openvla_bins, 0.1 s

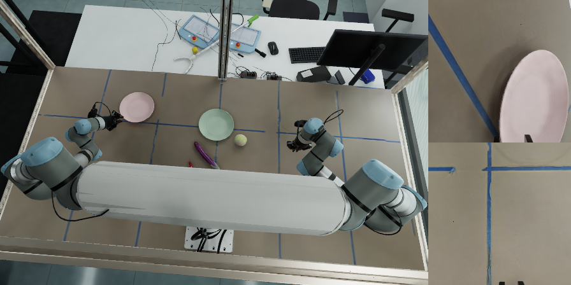R 450 40 1537, -1 37 93, 100 8 -2, 17. L -586 -148 1741, 37 -23 90, 44 -81 -38, 29. Camera 1645, 1 -37 -93

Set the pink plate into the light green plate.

127 128 128 128 128 128 49 130 127 134 128 128 128 86
